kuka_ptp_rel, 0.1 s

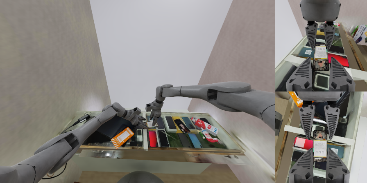R joints 33 -33 -105 -81 20 -32 61, 551 -108 40, -2 14 -99, 98 18 0, 62. L joints 21 31 42 -86 -8 28 -56, 538 -49 33, 13 -73 -67, -98 -18 0, 83. Base. Camera 47 26 662, 87 0 -50, 0 -100 0

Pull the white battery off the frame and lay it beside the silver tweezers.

R: GRIP(62.7)
L: PTP_REL {A1 0.00, A2 -0.05, A3 0.04, A4 0.16, A5 0.03, A6 -0.15, A7 0.03}
L: GRIP(84.8)
